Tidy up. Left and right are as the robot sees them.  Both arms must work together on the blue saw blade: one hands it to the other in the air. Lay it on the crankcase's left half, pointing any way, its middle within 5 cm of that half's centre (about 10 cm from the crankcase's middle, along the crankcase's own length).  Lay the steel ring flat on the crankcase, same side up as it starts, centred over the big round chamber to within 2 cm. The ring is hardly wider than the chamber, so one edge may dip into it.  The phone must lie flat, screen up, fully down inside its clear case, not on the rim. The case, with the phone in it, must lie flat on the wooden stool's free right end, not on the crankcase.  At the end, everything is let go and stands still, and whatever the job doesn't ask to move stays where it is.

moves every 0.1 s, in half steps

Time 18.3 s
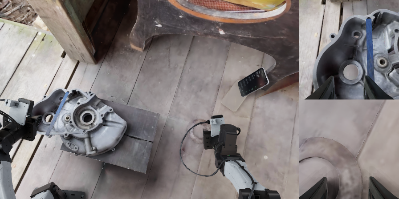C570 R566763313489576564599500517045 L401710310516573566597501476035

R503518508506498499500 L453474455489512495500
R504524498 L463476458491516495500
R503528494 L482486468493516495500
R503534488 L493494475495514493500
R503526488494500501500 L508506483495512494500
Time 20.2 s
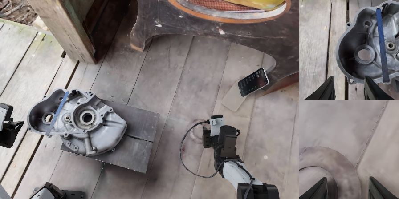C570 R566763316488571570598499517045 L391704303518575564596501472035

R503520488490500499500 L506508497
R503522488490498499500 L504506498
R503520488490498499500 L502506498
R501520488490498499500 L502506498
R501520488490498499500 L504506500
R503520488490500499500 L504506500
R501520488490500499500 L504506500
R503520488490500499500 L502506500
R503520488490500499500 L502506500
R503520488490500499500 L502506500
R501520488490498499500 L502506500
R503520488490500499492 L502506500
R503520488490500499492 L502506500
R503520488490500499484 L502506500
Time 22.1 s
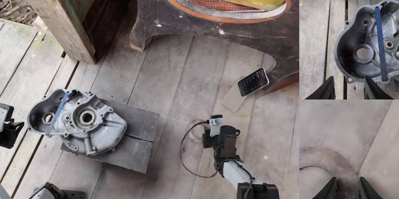C570 R565763315487571570598500519025 L392705303518576563596500472035

R505504493492502497492
R506490497492502497490
R504476500494502497490
R504462502
R498444504
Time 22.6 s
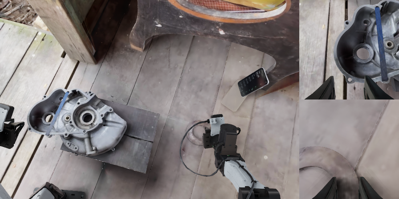C570 R566762314488574566598501518025 L392705303518576563596500472035

R493426513
R484398522510496499490
R473378525514494500490
R459346525516490502490
R448326520514486502490
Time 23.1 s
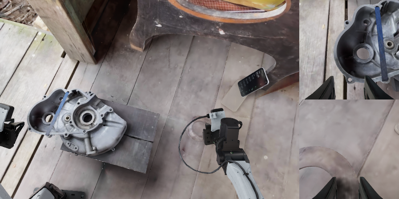C570 R562745316487575565598498521025 L392705303519576563596500472035

R429318516512484503490
R415324512510482503490
R384376507502478504490
R362420506496478502490
R339456516500478504490
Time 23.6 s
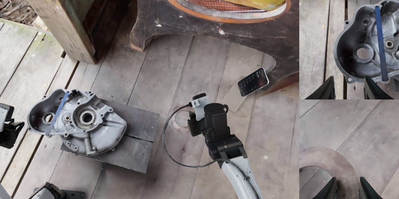C570 R539720319474573563592498540025 L392705303519576563596500472035

R326464528507478507490
R324460532513480511490
R321448536518482514490
R319446537518482516490
R317450533516480516490
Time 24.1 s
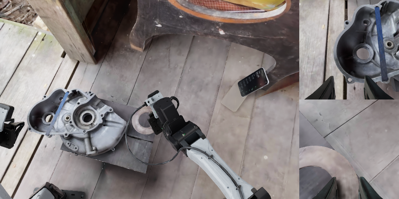C570 R504723320464577553581498558025 L392705303519576563596500472035

R318456527512478515490
R317462521508476513490
R314462513508472513490
R312464507506468513490
R335466505506470513490
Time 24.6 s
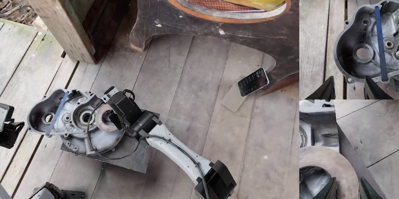C570 R468723323454576546569498572025 L392705303519576563596500472035

R358466504505474511490
R400468501503480510490
R424466501503484510490
R445468498503488510490
R451468497505488509490
